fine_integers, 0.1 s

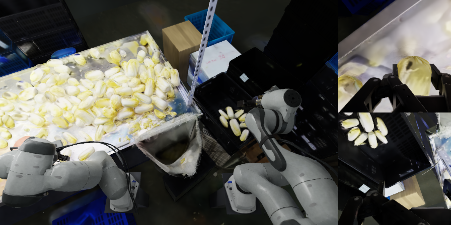R 367 -355 363, 46 11 -88, 0 99 12, 88. L 148 780 33, 1 0 -100, 16 99 0, 49. Camera -174 44 1228, 50 3 -87, 1 -100 -3
36726,-35496,36302,351,26560,1616,8758,14761,77998,3315,2461,31231,2,4940

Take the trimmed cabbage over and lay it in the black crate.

37403,-33013,35217,402,26584,2363,8760,14769,77442,6713,2459,31305,-32,901
